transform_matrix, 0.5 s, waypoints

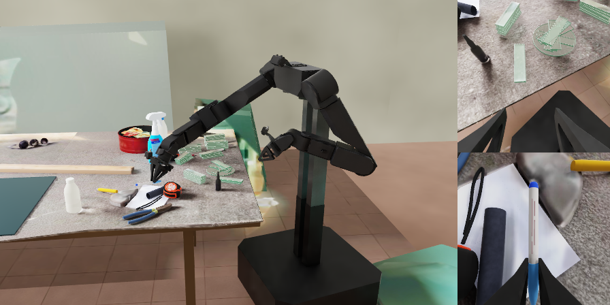R 670 -40 50, 53 29 -80, 48 -88 0, 11. L 188 58 133, 56 -50 -66, -67 -75 0, 53. Camera 927 1698 809, -31 -89 -34, -94 33 0
right matrix: 0.699 0.481 0.529 0.670 0.380 -0.877 0.294 -0.040 0.606 -0.004 -0.796 0.050; gripper: 0.011
left matrix: 0.493 -0.666 0.560 0.188 -0.444 -0.746 -0.497 0.058 0.748 -0.004 -0.663 0.133; gripper: 0.053

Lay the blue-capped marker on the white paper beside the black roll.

right matrix: 0.694 0.477 0.539 0.675 0.374 -0.879 0.295 -0.039 0.615 -0.003 -0.789 0.057; gripper: 0.000
left matrix: 0.493 -0.666 0.559 0.188 -0.444 -0.746 -0.497 0.058 0.748 -0.003 -0.663 0.133; gripper: 0.054
